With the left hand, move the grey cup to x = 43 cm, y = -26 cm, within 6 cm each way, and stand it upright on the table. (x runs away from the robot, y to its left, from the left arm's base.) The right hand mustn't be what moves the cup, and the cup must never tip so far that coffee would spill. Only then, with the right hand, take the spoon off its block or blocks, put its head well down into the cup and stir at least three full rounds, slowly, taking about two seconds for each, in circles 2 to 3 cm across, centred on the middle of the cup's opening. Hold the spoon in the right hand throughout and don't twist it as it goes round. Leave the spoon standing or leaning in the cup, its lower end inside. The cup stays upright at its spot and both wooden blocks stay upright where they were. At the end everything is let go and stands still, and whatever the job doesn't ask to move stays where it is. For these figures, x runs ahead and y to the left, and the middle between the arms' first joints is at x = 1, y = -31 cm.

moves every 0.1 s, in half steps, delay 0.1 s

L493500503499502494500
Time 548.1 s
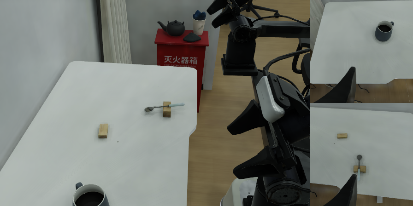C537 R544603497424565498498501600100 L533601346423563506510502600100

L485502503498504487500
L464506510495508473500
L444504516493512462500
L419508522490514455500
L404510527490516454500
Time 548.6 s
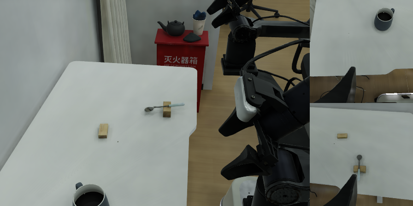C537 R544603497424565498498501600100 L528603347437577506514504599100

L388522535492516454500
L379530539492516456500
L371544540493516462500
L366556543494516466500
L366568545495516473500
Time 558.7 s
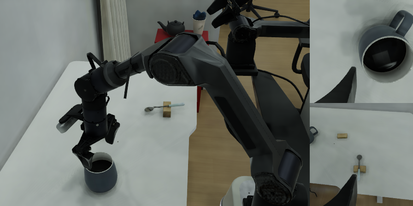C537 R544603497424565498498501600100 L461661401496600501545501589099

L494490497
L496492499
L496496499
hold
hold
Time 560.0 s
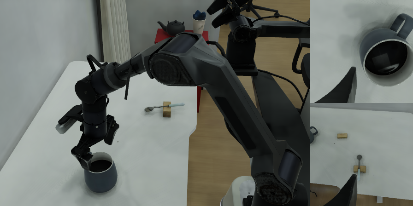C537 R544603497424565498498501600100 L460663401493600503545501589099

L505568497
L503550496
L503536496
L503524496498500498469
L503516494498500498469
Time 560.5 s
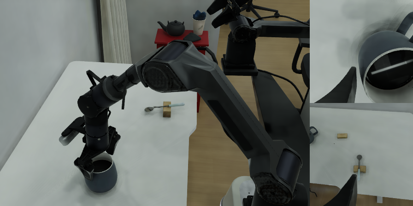C537 R544603497424565498498501600100 L460672401494600503545500589093

L505512495498500498481
L505514497499500496484
L507514497499500496484
L507514497498500498484
L505502497
L505492497
L505468497
L505444497
L504438499
L502432498
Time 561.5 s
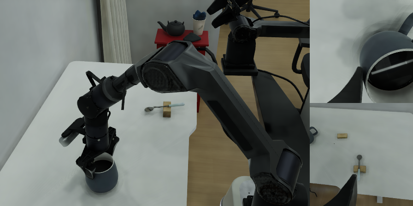C537 R544603497424565498498501600100 L461672400496600502545500589084

L491434504
L480436511504500509490
L473438513506500511490
L471438513506500511490
L471438515506500513490
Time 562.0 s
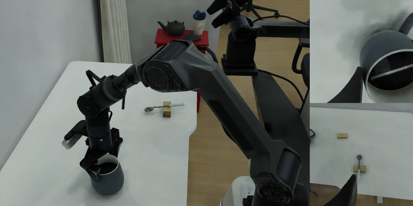C537 R544603497424565498498501600100 L464671397501600499545501589084

L471438515506500513490
L473446515506500513490
L479462513504500509490
L489482506
hold
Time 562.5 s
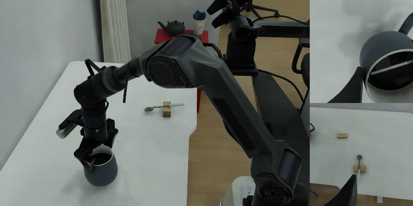C537 R544603497424565498498501600100 L460664399496600501545500590084

L504504499
L504504499
L502504500
L502504500
L502504502
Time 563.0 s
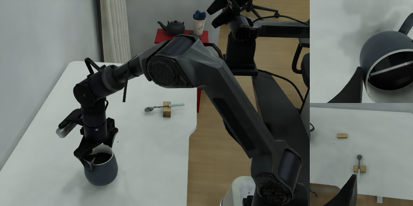C537 R544603497424565498498501600100 L460663399497600501544500590084

L501502508
L499502516
L499500538
L496496556
L496492577
L496488589
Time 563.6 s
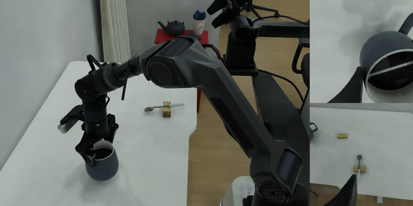C537 R544603497424565498498501600100 L460663406497600501544500590084

L496498579
L496508566
L497524538
L499536518
L497536504
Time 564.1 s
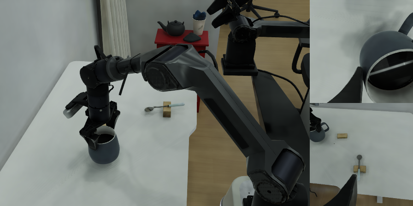C537 R544603497424565498498501600100 L460665420497600502545500589084

L494532499
L492524501
L489518504503500505490
L487512504503500507490
L489512502
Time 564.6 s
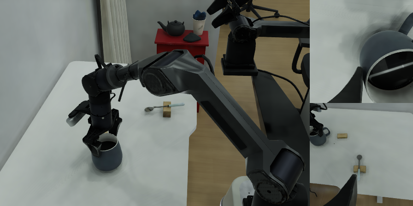C537 R544603497424565498498501600100 L461672420498600500544501590084

L492512501
L496510497
L498510498
L498510498
L498510498
L498510498
L498510498
L498508498
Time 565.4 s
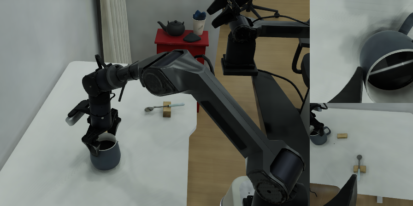C537 R544603497424565498498501600100 L460672421496600501544501590084

L499508496
L501508496
L500506498
R489504492496496501491 L500506498500500498516
R477506482493492503491 L500506498500500498516
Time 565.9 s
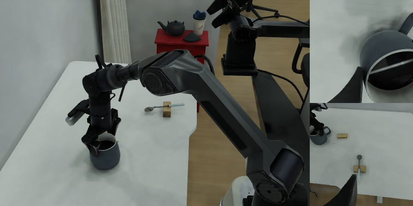C537 R544603497424566498498501600098 L460672421496600501544501590086

R449522456482484501485 L500506498500500498512
R425532434472476499489 L508510491
R413552419466476488485 L510500490495500495500
R412564413463478477489 L512486492495500495500
R422576423469488468484 L512452492497500495500
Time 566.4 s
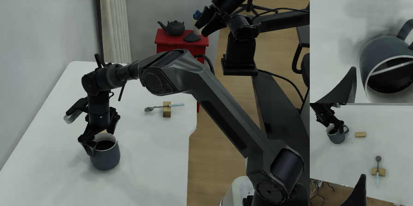C537 R533611486430568478486517598076 L458671422493600503544500590099

R431584431476494465489 L510422492
R442596447488504465485 L512400478500500498500
R453608459496508467489 L517392462502500500500
R466620476510512469485 L526392436504498503500
R475630489519514471489 L536396415505498505500
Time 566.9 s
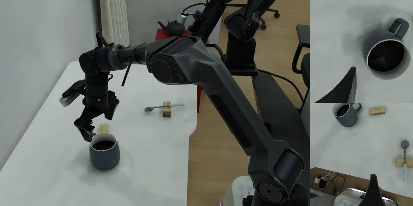C537 R522631474452582468491532594052 L458652419491599505545500590099

R486632510534512478491 L542398402508496510500
R495636526544510481500 L542396402514496515500
R503616539550506491500 L544398404517494519500
R508596548552502495500 L548400405518494524500
R503560541540500501500 L552402404517492528500
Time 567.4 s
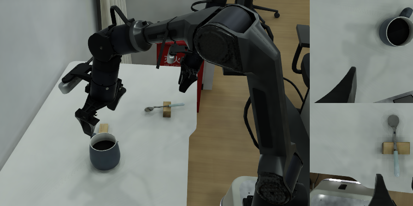C537 R522658477467594494501507600041 L465628398479597512542498591099

R499536530528498503500 L556406402517490531500
R494516513513498504500 L558408403518488538500
R493506505506498503500 L560412403517488540500
R492502499 L554426416515488539500
R494502497 L548438427512488535500
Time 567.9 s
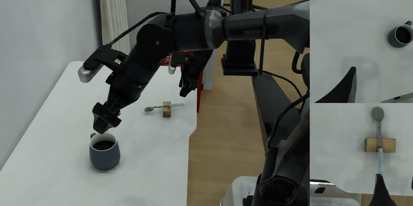C537 R523664482467594508500491600041 L476606377452586520535498594099

R494500497 L535462451508490526500
R494500497 L524478468505494517500
R494500497 L513494486505496507500
L505504493
L502508500
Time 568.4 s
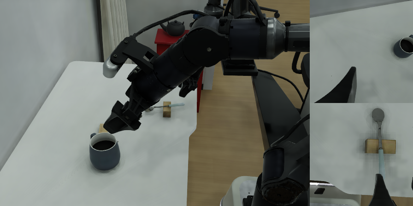C537 R522665482466594508500491600041 L482597368437575521530499595099

L504510503
L504510503
L504510503
L502508502
L500504502
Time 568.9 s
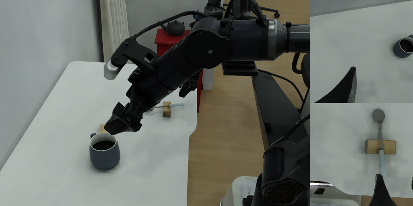C537 R522665481466594508499491600041 L482598368438575521530498595099

hold
hold
R498512500504500503500
R498524502506498503500
R492550501509496506494
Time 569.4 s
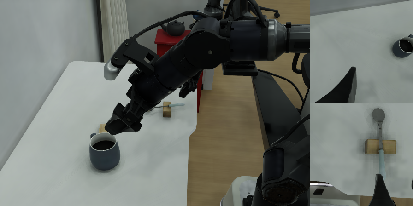C537 R522665482466594509499490600041 L482598368438575521530498595099

R486568499512494510494
R482572499510494510493
R478566500506496509500
R480552500
R483542503
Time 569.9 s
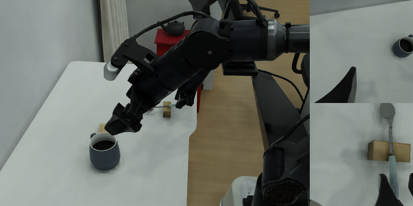C537 R519679482461591515495482598032 L482598368438576521530498595099

R489528506
R491518506
R495508507
R497502506
R499500506
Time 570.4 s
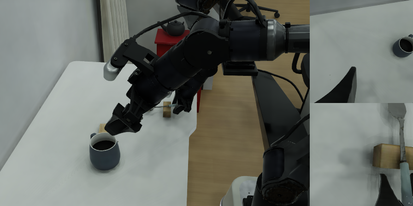C537 R518684481460590514494482598032 L482598368438576521530498595099

R499500506
R499500506
R499500506
R501500506
R501500504
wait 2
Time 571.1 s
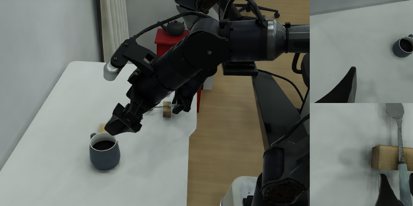C537 R517684482460590515496482598032 L482598368438576521530498595099

hold
R502500500500500498468
R502500500500500498468
R502500500500500500483
R502500500500500500492
R502500500500500498492
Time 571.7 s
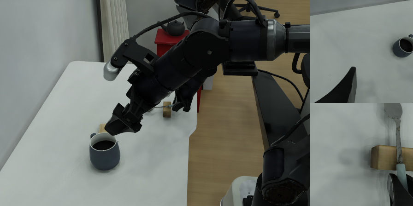C537 R517684482460590515496482598009 L482598368438576521530498595099

R502500500500500498492
R502488500
R502474500
R499452494496504499492
R498434489494508501492
R493436470482518501492
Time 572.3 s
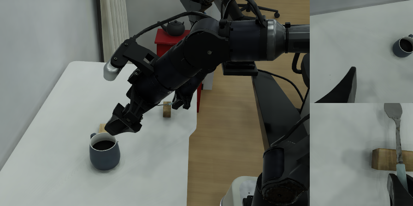C537 R516680481460591513497484599009 L482598368438576521530498595099

R490444454473526501492
R481448427460538499492
R470448407449546499492
R458442395442550496492
R456440395440552493492
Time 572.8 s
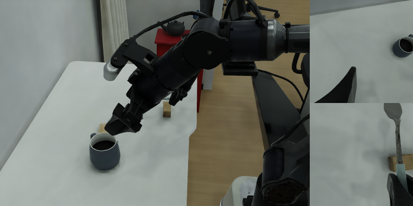C537 R514670472461592503516503599009 L482598368438576521530498595099

R453434398441552489492
R448432403440554485492
R444428407440552481492
R439426410441550479492
R434424415441548475492
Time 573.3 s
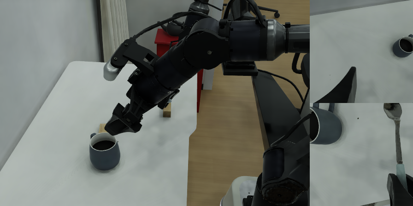C537 R503657449466591477554539575009 L482598368438576521530498595099

R431422421442548471492
R428422428443546467492
R427424434443542465492
R425434442444540461492
R422438445443538457492
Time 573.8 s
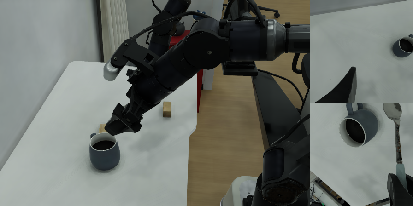C537 R488643435472584454582547534009 L482598368438576521530498595099

R418444449443534453492
R415448452444532451492
R416454458446526450492
R417460463446524450492
R428468469451516455492
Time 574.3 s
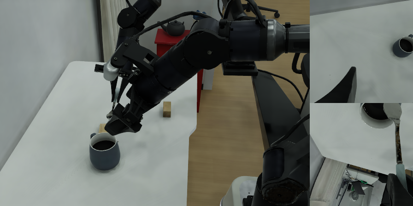C537 R470635426482570431597523499009 L482598368438576521530498595099

R438474473456510460492
R457480480468504472492
R472482485477502480492
R486482489486502489492
R494482491489500494492
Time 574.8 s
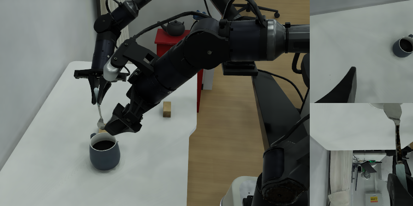C537 R460633422491557418599499489009 L482598368438576521530498595099

R497484493492500499492
R497484493494500499492
R497484495
R497484495
R497486495
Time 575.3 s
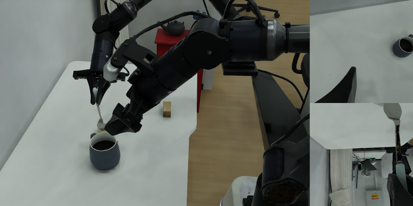C537 R460633421492555417599497489009 L482598368438576521530498595099

R498492498
R500496500
R500498500
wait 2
R503510492504500503492
R505518483508500503492
R506544481509500504492
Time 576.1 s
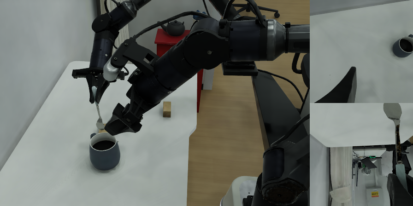C537 R459631421492554416599497489009 L482598368438576521530498595099

R507568481510500502492
R508590487508500501492
R509602494
R507600497
R507596497
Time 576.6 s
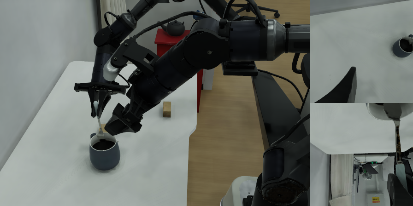C537 R459644419490557418599499488009 L482598368438576521530498595099

R507582497
R507570497
R507550497
R505536497
R503520496
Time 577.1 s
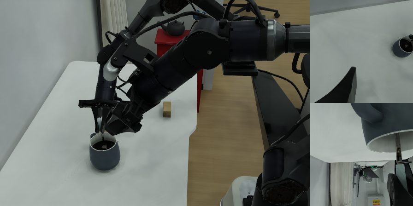C537 R460658419491557418599498487009 L482598368438576521530498595099

R503512496
R501508496
R501506494
R503506496
R503506496
R503506496
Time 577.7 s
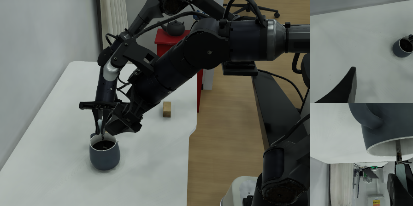C537 R460659419490557419599499487009 L482598368438576521530498595099

R503506496
R503504496
hold
hold
hold
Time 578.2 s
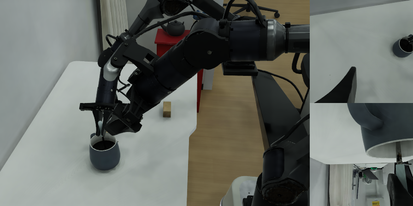C537 R461660419490558419599499488009 L482598368438576521530498595099

hold
R508498501
R514496501
R517496505
R517492509
R502490513
R490492512
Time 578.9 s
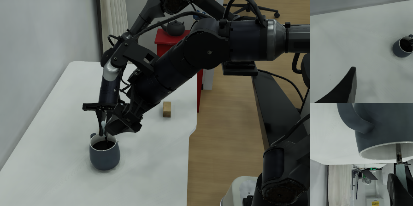C537 R463660419491558419599499488009 L482598368438576521530498595099

R482492511
R476492508
R477496504
R480500498
R487500492
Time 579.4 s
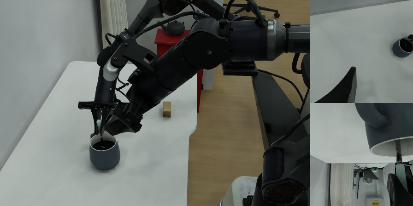C537 R459659419489558419599501487009 L482598368438576521530498595099

R494500487
R499500482
R508500479
R514500478
R516500480
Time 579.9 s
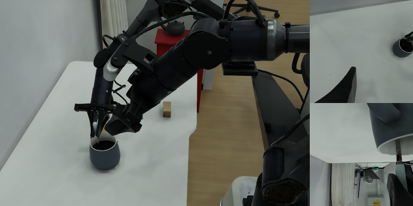C537 R457659416490558419599500488009 L482598368438576521530498595099

R518500489
R523500496
R524498500
R521494506
R518492511
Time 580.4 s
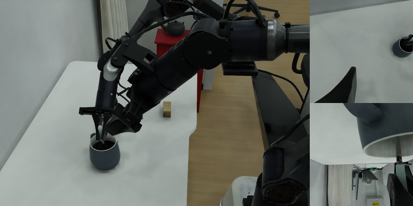C537 R462660415491558419599499488009 L482598368438576521530498595099

R517492517
R508492522
R502492525
R495492530
R489492528
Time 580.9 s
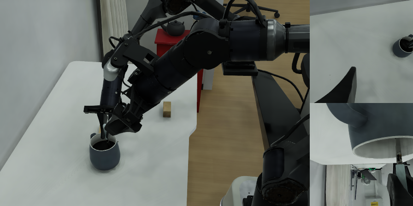C537 R464660417491558419599499488009 L482598368438576521530498595099

R488492524
R486492520
R482492511
R479496504
R480498500
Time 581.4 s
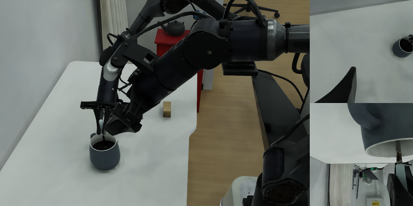C537 R461659419489558419599501488009 L482598368438576521530498595099

R485500495
R490498490
R495500485
R503500482
R510500477
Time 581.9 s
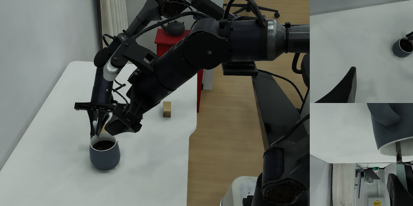C537 R457659418489558419599500487009 L482598368438576521530498595099

R514500478
R517500485
R520500491
R523500496
R522496502
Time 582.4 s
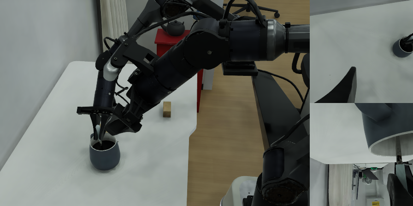C537 R460660415491558419599499488009 L482598368438576521530498595099

R521492508
R520492514
R513492519
R504492523
R501492527
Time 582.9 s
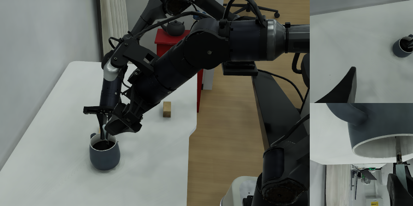C537 R464660415491558419599499489009 L482598368438576521530498595099

R491492529
R487492528
R486492524
R481490515
R478494508
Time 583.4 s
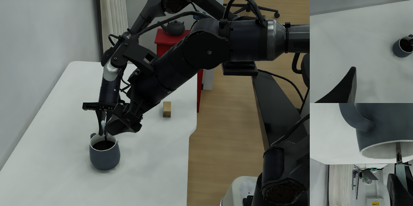C537 R463660419490558419599500487009 L482598368438576521530498595099

R479498504
R484500497
R487500492
R490498488
R499498484
